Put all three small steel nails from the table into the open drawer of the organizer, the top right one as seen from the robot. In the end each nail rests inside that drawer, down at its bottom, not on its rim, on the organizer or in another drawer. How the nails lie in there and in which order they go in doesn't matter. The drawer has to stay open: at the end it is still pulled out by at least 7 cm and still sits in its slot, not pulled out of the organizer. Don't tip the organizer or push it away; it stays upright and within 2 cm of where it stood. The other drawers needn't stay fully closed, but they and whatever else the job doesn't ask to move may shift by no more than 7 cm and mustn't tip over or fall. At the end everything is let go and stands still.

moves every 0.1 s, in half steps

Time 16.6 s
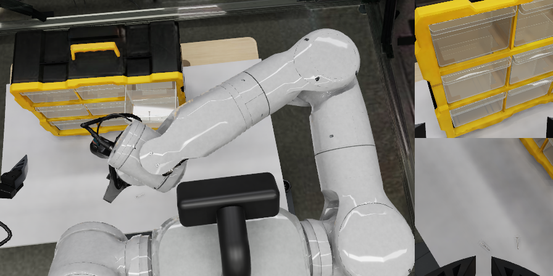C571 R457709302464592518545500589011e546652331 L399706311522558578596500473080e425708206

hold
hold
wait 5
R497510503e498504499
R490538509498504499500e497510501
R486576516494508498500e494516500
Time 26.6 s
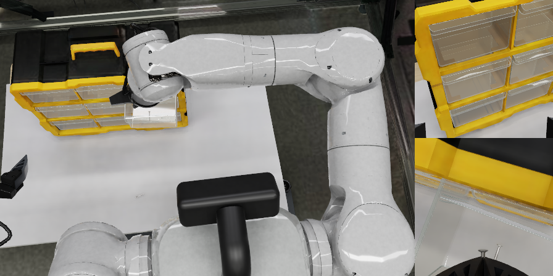C571 R464714342478595520591512539001e557653332 L399706311522558578596500473080e425708206

R494528506486530504500
R493530502484530505500
R495530502484530505500
R493530502484528505500
R494530500486526504500e497548501
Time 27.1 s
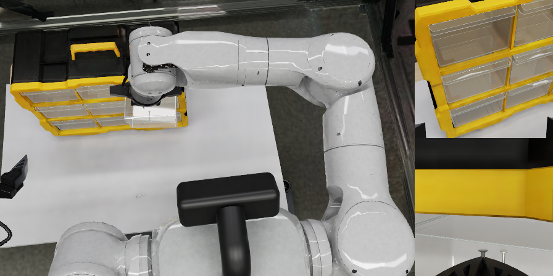C571 R463722344480597513598519509001e555659333 L399706311522558578596500473080e425708206

R496530499492514504500e497550501
R495528496495502502500
R498524499
R498522499
R499514497500500500514
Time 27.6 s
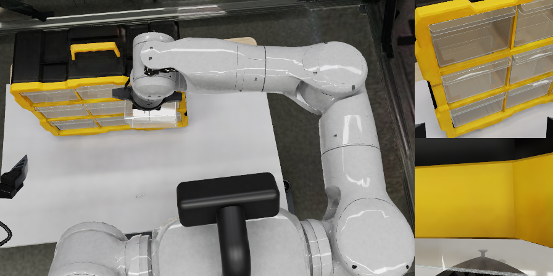C571 R463728344479597512598520505002e555665333 L399706311522558578596500473080e425708206

R498506499500500500510
R498502499499500502506e500512500
Re500512500
hold
hold
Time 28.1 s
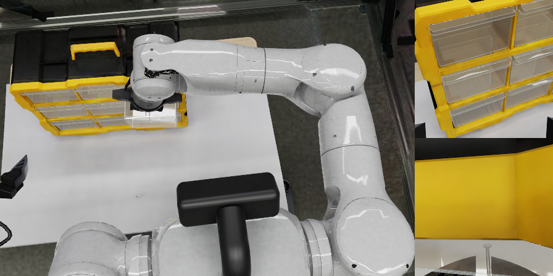C571 R463729344479597512598521505011e555667333 L399706311522558578596500473080e425708206

R500490500
R500482500
R498474499
R500470500
R501468498504490499500
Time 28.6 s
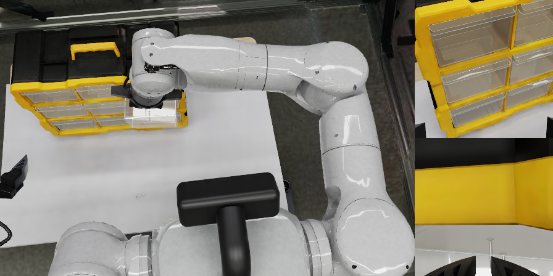C571 R463724344479597512598520506011e555665333 L399706311522558578596500473080e425708206

R501468498510480497500
R503470497514474496500
R503470497516470497500
R506470496516468495500
R506470496515470494500
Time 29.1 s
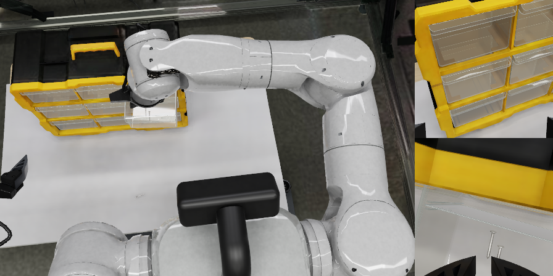C571 R464717343479596518593514533011e556659333 L399706311522558578596500473080e425708206

R506470496514470496500
R508470496516470497500e512454496
R508470494516470497500e513446494
R510474495515472494500
R507486498508484496500
